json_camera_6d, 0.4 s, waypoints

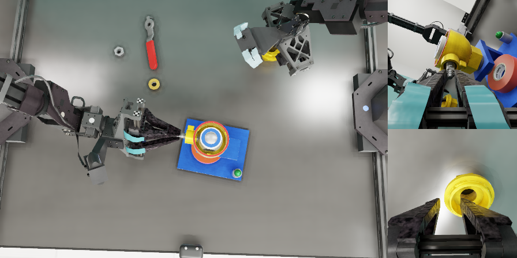R 198 -177 806, -1 18 98, -38 -91 16, 27. L -39 12 684, 99 15 0, -8 57 81, 11. Camera 811, 1 -18 -98
{"right": {"position": [0.198, -0.177, 0.806], "rotation": [-0.924, 0.375, -0.074, -0.382, -0.910, 0.164], "gripper": 0.027}, "left": {"position": [-0.039, 0.012, 0.684], "rotation": [-0.121, 0.805, -0.581, -0.085, 0.575, 0.814], "gripper": 0.011}}

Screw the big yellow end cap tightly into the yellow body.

{"right": {"position": [0.198, -0.174, 0.816], "rotation": [-0.925, 0.374, -0.072, -0.381, -0.910, 0.162], "gripper": 0.027}, "left": {"position": [-0.039, 0.012, 0.684], "rotation": [-0.122, 0.805, -0.580, -0.083, 0.574, 0.815], "gripper": 0.000}}
